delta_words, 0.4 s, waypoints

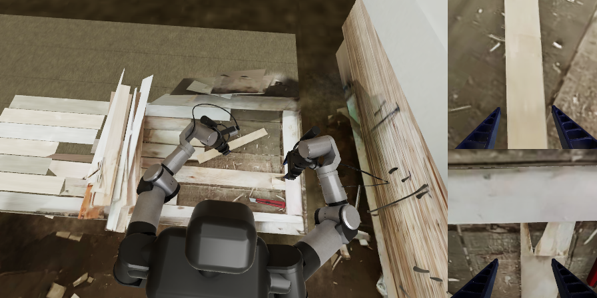R 306 1069 377, -12 99 1, -8 1 -100, 64. L 35 1122 530, 45 87 21, 42 0 -91, 62. Camera 1141, 1 91 42, 100 -1 0

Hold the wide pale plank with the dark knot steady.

R right 0 tipaway 0 close 1 L left 11 up 34 near 27 cw 6 tipleft 5 open 10
